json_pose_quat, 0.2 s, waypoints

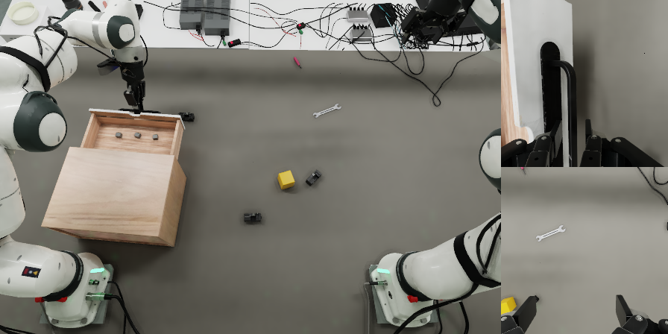R 611 -509 429, -3 3 -100, 4 -100 -3, 89. L 562 381 154, -54 5 -84, 84 -6 -55, 30. Camera -54 -17 1074, 39 -1 -92, 0 -100 1
{"right": {"position": [0.611, -0.509, 0.429], "rotation": [0.016, -1.000, -0.022, 0.015], "gripper": 0.089}, "left": {"position": [0.562, 0.381, 0.154], "rotation": [0.211, -0.702, -0.652, 0.192], "gripper": 0.030}}

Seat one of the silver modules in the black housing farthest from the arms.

{"left": {"position": [0.565, 0.379, 0.161], "rotation": [0.207, -0.704, -0.650, 0.196], "gripper": 0.031}}
